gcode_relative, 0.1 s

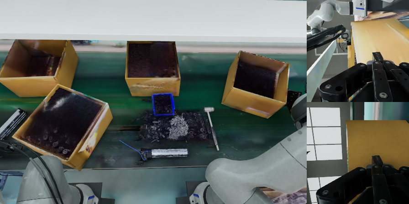R 546 -817 126, 99 -3 -10, -10 1 -100, 0. L 209 563 139, -13 -99 -11, 1 11 -99, 0. Camera -8 -11 942, 50 -4 -87, -2 -100 3

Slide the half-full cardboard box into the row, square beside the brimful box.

T1 G91 G1 X-20.7 Y-22.6 Z-1.4 A0.1 B-1.0 C-0.5 S0.3
T2 G91 G1 X0.0 Y0.0 Z0.0 A0.0 B0.0 C0.0 S0.0
